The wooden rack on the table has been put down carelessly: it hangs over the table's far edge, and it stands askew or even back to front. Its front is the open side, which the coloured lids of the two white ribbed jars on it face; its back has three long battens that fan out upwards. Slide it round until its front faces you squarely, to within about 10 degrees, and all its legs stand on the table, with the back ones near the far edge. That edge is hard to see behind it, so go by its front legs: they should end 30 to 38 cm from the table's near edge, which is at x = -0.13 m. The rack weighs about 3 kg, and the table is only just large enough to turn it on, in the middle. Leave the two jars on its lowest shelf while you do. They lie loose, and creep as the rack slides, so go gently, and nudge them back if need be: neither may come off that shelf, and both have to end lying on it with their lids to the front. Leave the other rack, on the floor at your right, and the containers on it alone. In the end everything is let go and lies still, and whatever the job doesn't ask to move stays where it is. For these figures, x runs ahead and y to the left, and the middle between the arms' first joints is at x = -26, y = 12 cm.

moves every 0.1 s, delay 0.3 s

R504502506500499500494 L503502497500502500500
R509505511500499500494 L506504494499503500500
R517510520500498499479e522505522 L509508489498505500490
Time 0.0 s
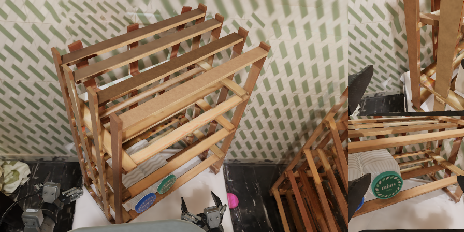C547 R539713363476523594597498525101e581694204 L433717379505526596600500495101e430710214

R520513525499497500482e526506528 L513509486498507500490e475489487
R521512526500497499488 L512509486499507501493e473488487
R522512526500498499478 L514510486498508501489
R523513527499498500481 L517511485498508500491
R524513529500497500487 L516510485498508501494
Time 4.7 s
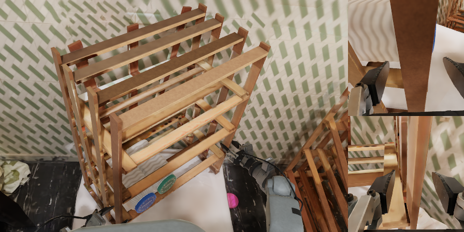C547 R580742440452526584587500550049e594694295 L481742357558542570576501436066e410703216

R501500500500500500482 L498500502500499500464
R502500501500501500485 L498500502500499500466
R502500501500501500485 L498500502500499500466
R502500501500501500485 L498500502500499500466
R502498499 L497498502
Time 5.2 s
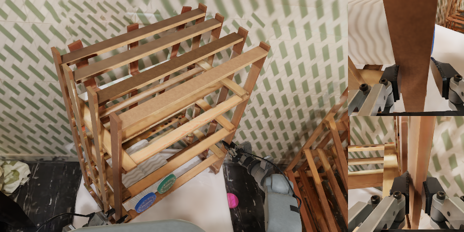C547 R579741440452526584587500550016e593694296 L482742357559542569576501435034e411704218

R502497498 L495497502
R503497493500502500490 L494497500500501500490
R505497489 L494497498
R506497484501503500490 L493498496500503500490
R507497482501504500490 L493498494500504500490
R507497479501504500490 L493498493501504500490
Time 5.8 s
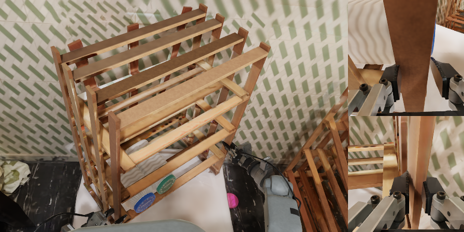C547 R579741438454526585588500548016e594696291 L481742356559543568575500434034e409703217

R508497477500504500490 L494497492501504499490
R508497476500504500490 L494497491500504499490
R508497476501504500490 L494497491500504499490
R508497477501504500490 L495497490500504499490
R507497477500504500490 L496497490500505500490
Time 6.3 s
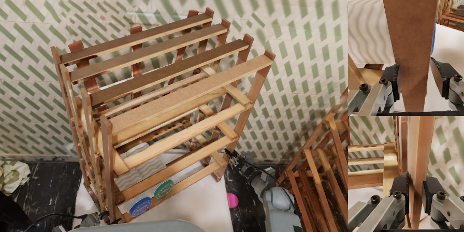C547 R581741427460526588591501542016e597700276 L477742353564543564571501430034e404700217

R507497477500504500490 L495497491501505500490
R507497477500505500490 L495497492501505499490
R507497477501505500490 L494497493500505499490
R506497477501505500490 L494497493500505499490
R506497477500506500490 L493497496500506499490
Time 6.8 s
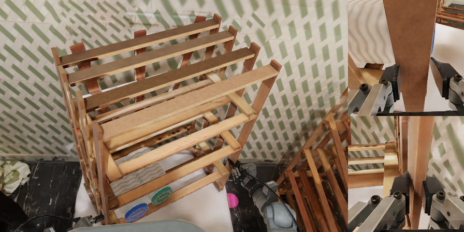C547 R583741416466526590594500535015e599702260 L473742349568542560566501425034e400697217

R506497477500506500490 L492497498500506499490
R504491479501506500490 L489491503501506500490
R503485480501507500490 L486486507501506500490
R501481483501507500490 L484481514501507499490
R500477486502508500490 L483478520502507499490
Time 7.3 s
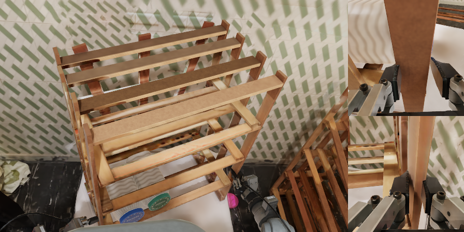C547 R584741404475527593596500526016e597703246 L469742347574543552558500418034e395695221

R500479488502508500490 L484480523503507499490
R500483487502508500490 L485485522503507499490
R500485488503507500490 L486487523503508499490
R499486488503507500490 L485489523503507500490
R499487490503508500490 L486489524503507499490
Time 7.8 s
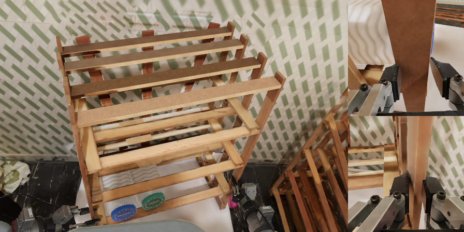C547 R582738396486528595599500515016e593704234 L462739353579544543548498412034e390694231

R499488490503508500490 L487490524502507499490
R498488491502507500490 L487490525502506499490
R497489491502507500490 L488491525502506499490
R497489492502507500490 L489491524503506500490
R497489492502506500490 L490491523502505500490e495488534
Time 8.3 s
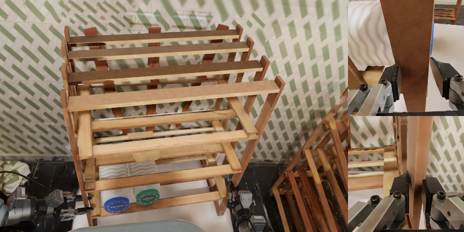C547 R580737388499528596600500501016e584705225 L455737363585543531535498406035e389693250

R498489495502505500490e503496494 L492491519502504499490e493486529
R497489496503504500490e508495497 L493492516502504499490
R498489498503502500490 L495492512502503499490
R500489500 L497492510
R502493500 L500495504e492490503
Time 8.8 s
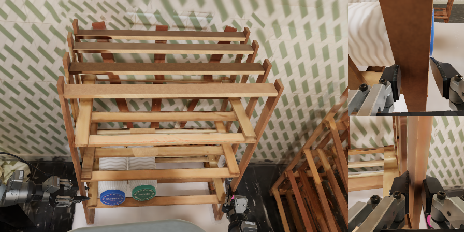C547 R578737384509528596600500491016e580705221 L451737371587543523526499403035e389689263

R502496499 L501498501e489489499
R502498499e511495501 L501500499
R502499499e514495502 L501501498
R502500499 L501502497
R503500499 L501502497
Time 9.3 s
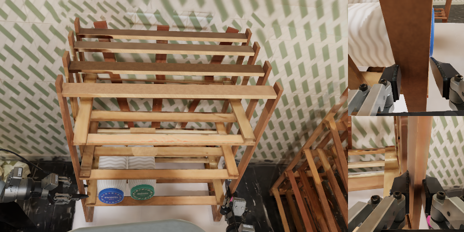C547 R577737382509527596600500490016e582704220 L450738372588542523525500403035e387687267

R503501499 L501502498e493493498
R503500499 L501502498e491491499
R502499500501500500530 L501501499500500500528
R502497501501500500530e505498502 L501499500500500500528
R501497501500500500526e505499502 L500497501501500500525
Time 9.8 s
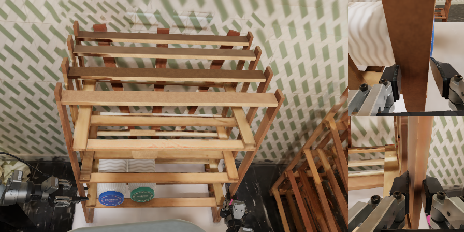C547 R578739381509526596600500490016e584702219 L450740370588542523525500403034e386686266

R498499501500500500509 L500498499500500500508
R497499501
R497499501
hold
hold
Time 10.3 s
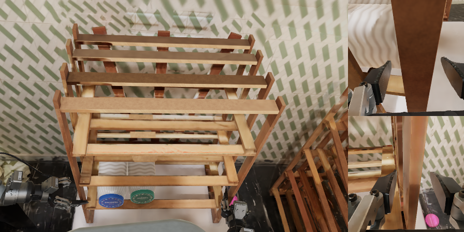C547 R579739381510525596599500489045e585702219 L450739371588542523525501403061e385684266

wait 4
R499500491 L492500498
R499500482 L483500495
R498500471 L472501491500498501500
R499499465 L466500488500496501500
R499499472e508483478 L475501489e486487487
R500499479499499500535e510485485 L484499486501494500518e483485475
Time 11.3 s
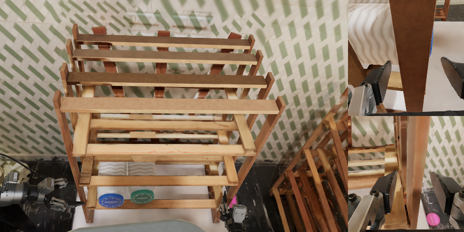C547 R578739375510525596599500490045e585699215 L444739369588542524526500403061e383683263

R498497481500499500535 L487499481500490500518
R500498478500500500525 L487500473499489500513
R500499478500500500508 L490497474500489500500
R500499487 L495499482500494500500
R500499489500499500521e508490494 L498499484500497500521
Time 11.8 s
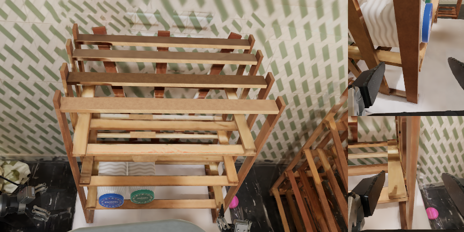C547 R577739363510526596600500490078e587692205 L433738362583542537541501409079e375676251

R500497489500499500521e509489494 L496496487500496500521
R499499488499500500515 L494498484500497501514
R499498491500500500505 L496498487500498500500
R499498493 L497498490500498500500
R499499494 L497499494
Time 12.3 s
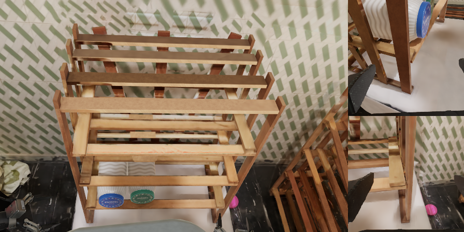C547 R577738357509526596600500490099e588687200 L429737353579542545549501413099e370668238

R499498496 L499498494
R500498496e506495499 L499498494
R500498496e507494499 L499498493
R499499496 L499499493
R499499497 L499499496
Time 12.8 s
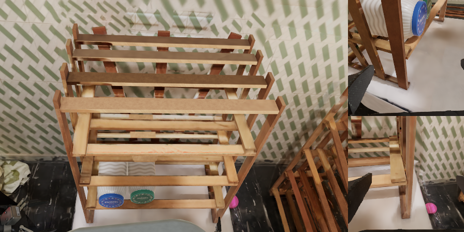C547 R577738354509526596600500490100e588685198 L428736349578542546551500414099e368664234

hold
hold
hold
hold
hold
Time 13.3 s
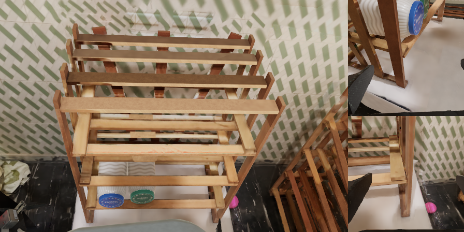C547 R576738353509526596600500491100e590684198 L427736347578542546550500414099e367662233

hold
hold
hold
hold
hold
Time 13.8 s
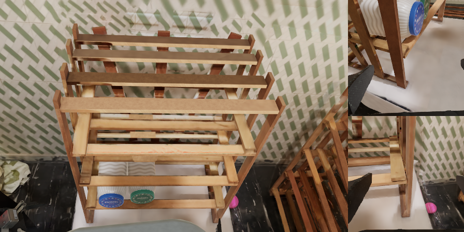C547 R576738353509526596600500491100e590684198 L427736347578542546551501414099e367662233

hold
hold
hold
hold
hold
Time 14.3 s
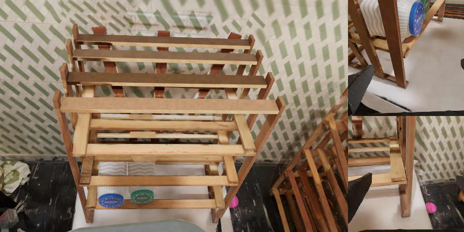C547 R576738353509526596600500491100e590684198 L427736348578542546551501414099e367662233

done
